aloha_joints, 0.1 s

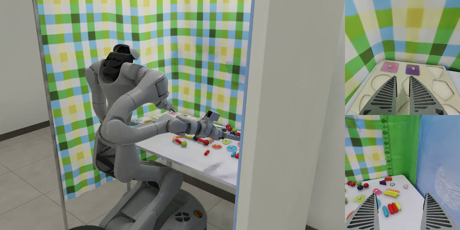R joints -143 7 25 -164 26 -22 -7, 326 -421 176, 88 -32 -35, -35 -94 -2, 119. L joints 69 4 4 -123 -28 64 38, 636 247 74, 81 18 -55, 21 -98 0, 33. Camera -1012 -1138 825, 72 60 -34, 64 -77 0
[1.209, 0.064, 0.075, -2.149, -0.494, 1.115, 0.659, 0.28, -2.497, 0.121, 0.443, -2.864, 0.450, -0.389, -0.130, 0.99]

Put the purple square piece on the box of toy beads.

[1.067, 0.096, 0.122, -1.930, -0.475, 1.027, 0.582, 0.29, -2.497, 0.121, 0.443, -2.864, 0.450, -0.389, -0.130, 0.99]
